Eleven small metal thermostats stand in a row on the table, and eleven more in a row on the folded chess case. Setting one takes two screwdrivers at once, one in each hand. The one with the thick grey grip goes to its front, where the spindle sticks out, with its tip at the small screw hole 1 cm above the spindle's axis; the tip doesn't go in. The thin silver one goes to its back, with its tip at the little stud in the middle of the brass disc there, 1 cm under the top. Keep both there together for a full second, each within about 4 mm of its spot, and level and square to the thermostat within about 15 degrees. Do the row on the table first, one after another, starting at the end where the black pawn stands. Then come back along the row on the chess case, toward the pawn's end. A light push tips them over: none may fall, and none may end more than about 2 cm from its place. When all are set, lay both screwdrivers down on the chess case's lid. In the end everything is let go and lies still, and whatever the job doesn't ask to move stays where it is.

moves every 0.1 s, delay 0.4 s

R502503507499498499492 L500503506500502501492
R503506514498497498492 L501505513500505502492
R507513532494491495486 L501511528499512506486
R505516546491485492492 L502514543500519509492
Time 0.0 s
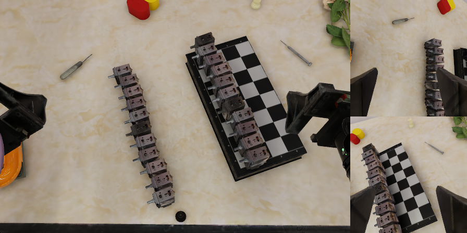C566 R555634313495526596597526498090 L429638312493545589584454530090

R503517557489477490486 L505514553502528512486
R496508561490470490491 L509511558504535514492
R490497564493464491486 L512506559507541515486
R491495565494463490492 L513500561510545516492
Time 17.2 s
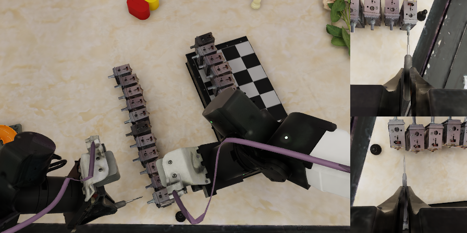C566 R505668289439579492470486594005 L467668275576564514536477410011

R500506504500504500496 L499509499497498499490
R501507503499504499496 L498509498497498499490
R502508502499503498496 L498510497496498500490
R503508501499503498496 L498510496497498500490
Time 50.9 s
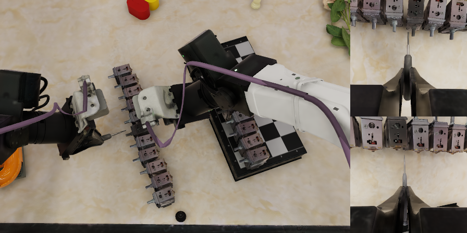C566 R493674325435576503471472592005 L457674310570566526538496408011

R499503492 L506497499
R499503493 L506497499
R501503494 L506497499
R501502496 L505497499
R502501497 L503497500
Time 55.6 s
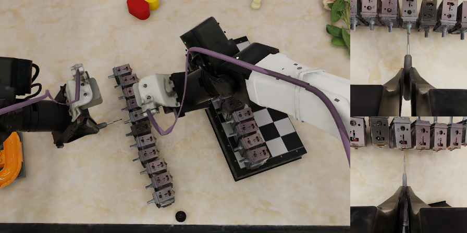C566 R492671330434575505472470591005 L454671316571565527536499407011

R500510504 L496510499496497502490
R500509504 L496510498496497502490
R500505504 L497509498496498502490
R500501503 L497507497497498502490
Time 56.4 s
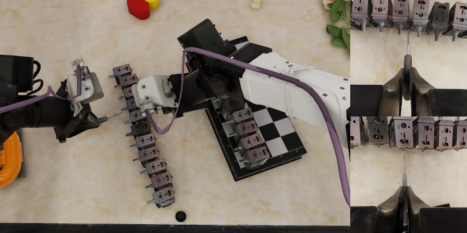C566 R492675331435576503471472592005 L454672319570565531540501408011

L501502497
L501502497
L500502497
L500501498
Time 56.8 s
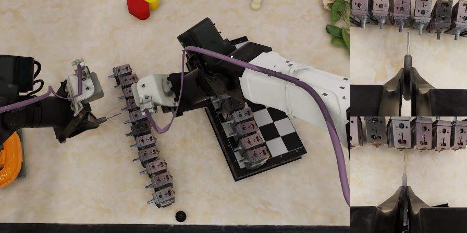C566 R492674331435576504471471591005 L454673319569566531541500409011

hold
hold
hold
R499500498 L503500498500502500490
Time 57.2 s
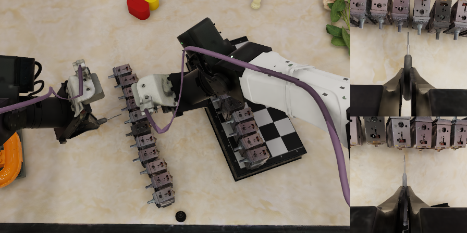C566 R492675331435576504472471591005 L454673319569566530541500409011

R498499497 L507500496500503500490
R497500496500499500496 L509499495500504500490
R496499496 L510500495500504500490
R496500495500498500496 L508499496500503500490
R495499494 L506500497500503500490
R495499494 L504499498
R495499493 L503499498
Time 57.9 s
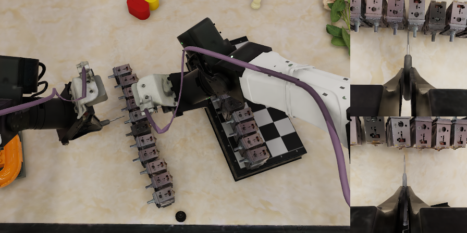C566 R492675332435576504472471591005 L456673318570566529538500408011

R495499494 L502499499
R496499495
R496499495
R497499496
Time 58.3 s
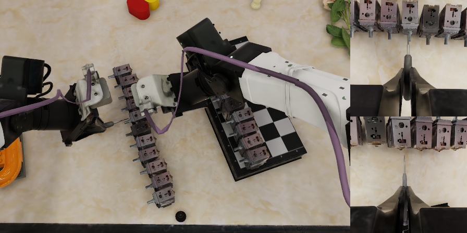C566 R492675331436576504471471591005 L458673317571566527536500407011

R497499496
R498499497
hold
hold
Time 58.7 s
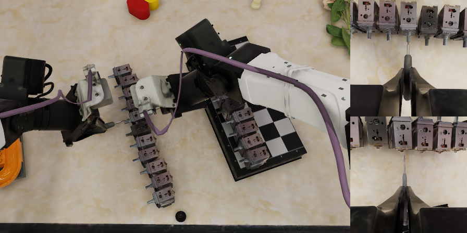C566 R491675331435576504471471591005 L458673317571566526535500406011

hold
hold
hold
hold
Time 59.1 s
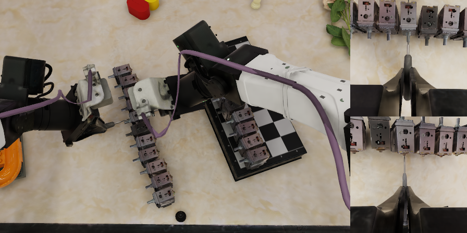C566 R490675330435576503470471591005 L458673316571566526535499406011

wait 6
R504500502 L494496500500501499490
R508500504499499500496 L489493499499502499490
R508500511 L484493505500501499490
R506499517500500501496 L483490514503501499490
R500498524502501502496 L486492525505499498490
R494501526503501502496 L489496530505498499490
R493507520 L495502527504498499490
R495512515 L500502525506498499490
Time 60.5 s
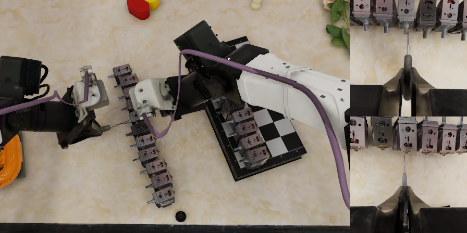C566 R492675330436577503470472591005 L455673316569568525536498407011

R498512511 L501499521507498499490
R499510508 L500497518506498499490
R499509507 L498499514504499499490
R500509506 L498500510
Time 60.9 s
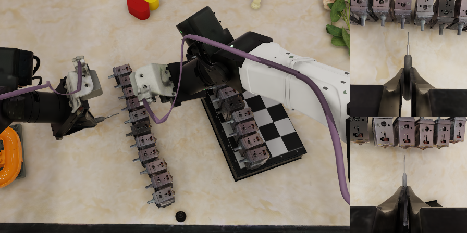C566 R491672336435576507472468591005 L452674320569568527538499407011

R500510506 L498501509
R500510506 L499500509
R500509504 L499499508
R501507502 L499498507
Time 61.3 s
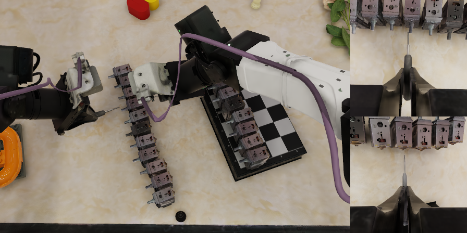C566 R490672337435575507472468591005 L452673323569566530539502408011

R500501501 L499496506
R498498500 L499496505
R498497500 L500498502
R498498500 L500499500
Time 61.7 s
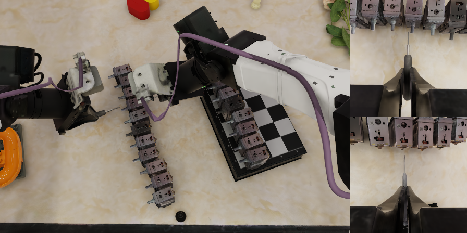C566 R490675338436576506471469591005 L453674324569566530539502408011

R498498499
hold
hold
hold
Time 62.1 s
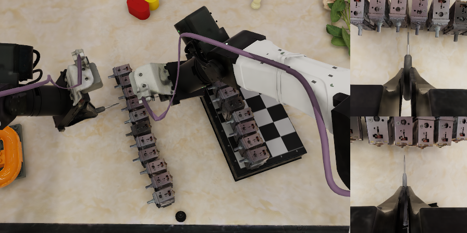C566 R491675338436576506471469591005 L452673326569565532539503408011

hold
hold
hold
R499500499 L503500498
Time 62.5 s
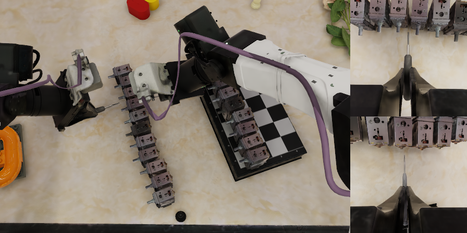C566 R490675338435576505471469591005 L452673326569565532539504408011

R497500498500500501496 L506501496500502500490
R496500497 L509501495
R496500496500499501496 L511501494500504500490
R495500496 L511501494500504500490
R495500495 L511501494500504500490
R495500495 L510501495499503500490
R495500494 L509501495
R495500495 L507501496
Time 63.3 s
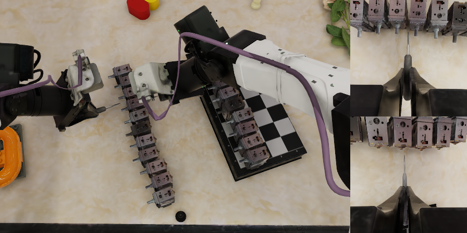C566 R490674338435576505471469590005 L453673325569565531538504408011

R496500495 L506501496
R496500496 L505501497
R496500496 L505501496
R497501496 L504501497
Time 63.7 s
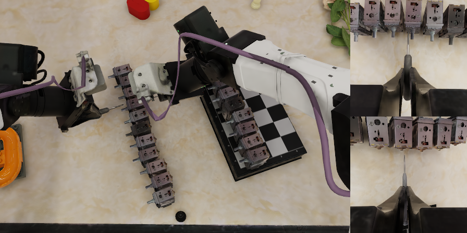C566 R490674338435576505471469590005 L455673325570565530536504407011

R499501497 L503501498
R501501498
R502502498
R502502498
R502502498
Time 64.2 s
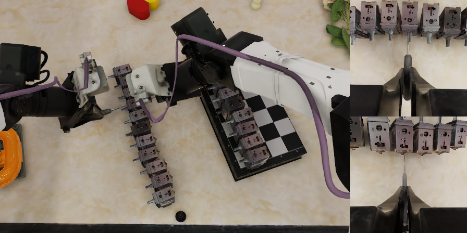C566 R488674337434575505470468590005 L456673324570565529535504406011

R502501498
hold
hold
hold
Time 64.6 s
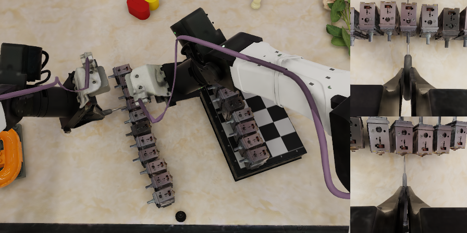C566 R488674337434575505471468590005 L456673324571565528535503406011

R500498501
R500498501
R500498501
R500498501
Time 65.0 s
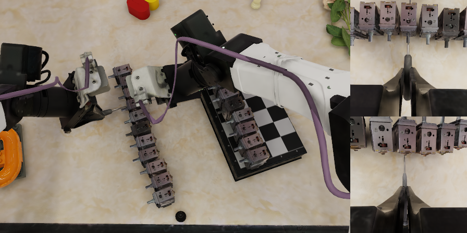C566 R489675337435575505471469590005 L456673324571565528535503406011

R500498501
R500498501
R500498501
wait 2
R500498501
R504498503 L493498499500501500490
R508498505500499500496 L488495498499502500490
R507498511 L483494503499501500490
R506498517501500500496 L481493509500500500490
R501497523502500501496 L485493520502499499490
R495498527503501501496 L489495525503498499490
R494505522 L495499522503498499490
R496513515 L499499520505498499490
R501517508 L500496516505498499490
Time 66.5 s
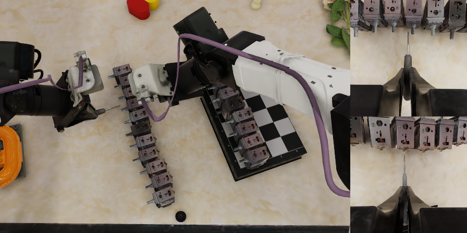C566 R490674338435575506471468590005 L452673325569567529536503407011

R502516505 L499495513504498499490
R502513505 L499496508
R502512505 L498497506
R502512505 L498498505
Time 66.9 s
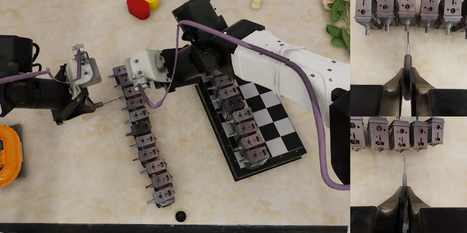C566 R488671344433573509473464589005 L451675330568566531537505407011

R502512504 L497498504
R502509502 L498498504
R501504501 L499497504
L499497504
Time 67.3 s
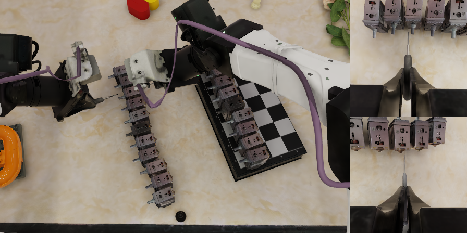C566 R488672345433574509473465590005 L451674331568565533538506408011

R499497501 L499497503
R499498500 L499498502
hold
hold
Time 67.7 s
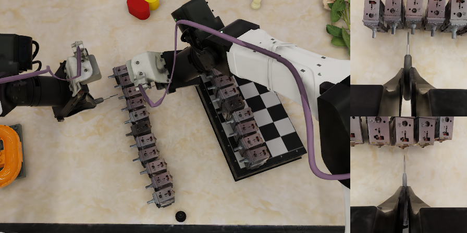C566 R489675345435575507472467590005 L451674331568565533538506408011

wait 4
R498499498 L503499500501501500490
R497499497500499501496 L506499499501502500490
R496499496 L508499497500503500490
R496499496 L511500496500504500490
R496499496501499501496 L511500496500504500490
R495499495 L512500495500504500490
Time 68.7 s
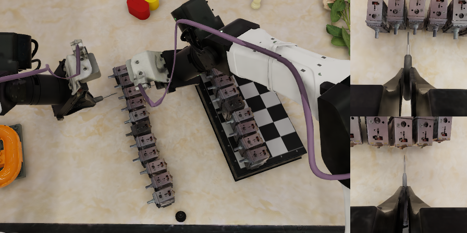C566 R488675345435575507472467590005 L451674332568565533539507408011

R495499495 L511500495500504500490
R495499495 L509500496500503500490
R495500495 L508500496
R495500495 L507500496
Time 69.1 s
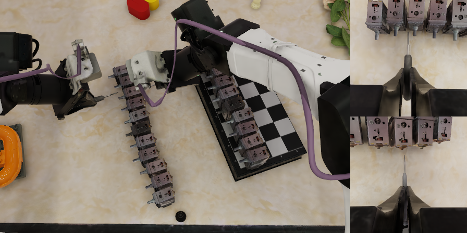C566 R488675345434575507472467590005 L451674332569565533538507408011

R496500495 L507500497
R496500495 L506500497
R497500495 L506500497
R499501496 L505500497
R501500497 L503500498
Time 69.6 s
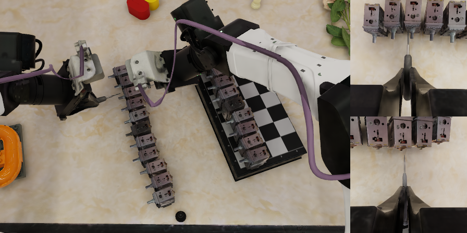C566 R488674345434575507471466590005 L452674332569565532537507407011

R501498499
R501497500
R501496501
R501496501
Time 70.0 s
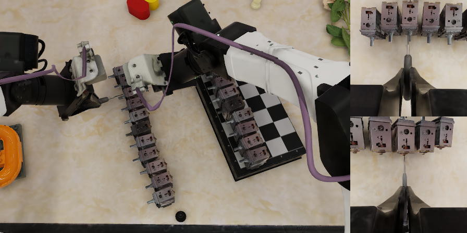C566 R487675344434575507470466589005 L454674331570565531535507407011

R501496501
R500496501
R500497501
hold
hold
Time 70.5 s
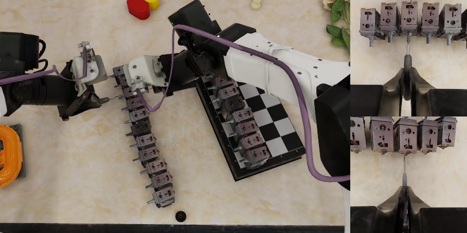C566 R487676344434575506471466589005 L454674331570565531535507407011

hold
hold
hold
hold
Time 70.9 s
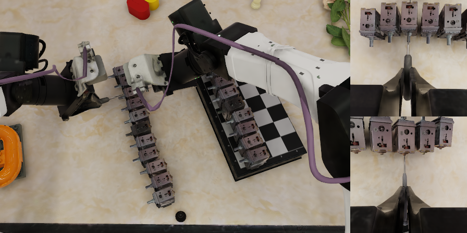C566 R487675344434574507471466589005 L454674331570565531535507407011

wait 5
R504500502500499500496 L494497498499501500490
R507500504 L488494497498502500490
R506500510 L483494503499501500490
R504500516501499500496 L481492510
R499499522502500500496 L483493520502499499490
R495501526502500501496 L488498524503498499490
R494511519 L494506520
R497519512499500498496 L498509517501498499490
R500520504498499497496 L499505514
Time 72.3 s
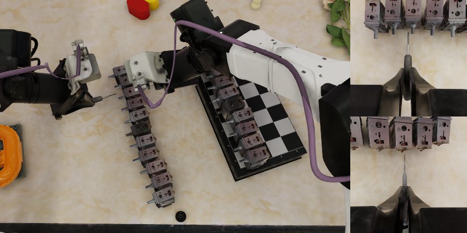C566 R487673346433574508472465589005 L450672332568566532535508407011

R501517503498499497496 L498501513502498499490
R502514504 L498501509
R503514504 L498502507
R503515504 L498502506
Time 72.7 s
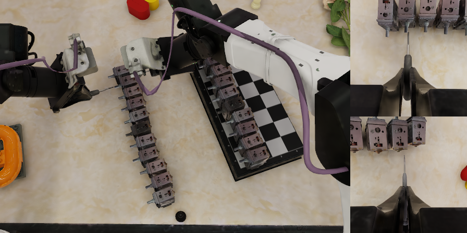C566 R485670351432572511474461588005 L448673336567566533536509407011

R502516504 L498503505
R502515503 L498502505
R502510502 L498501504
R502503502 L498499504
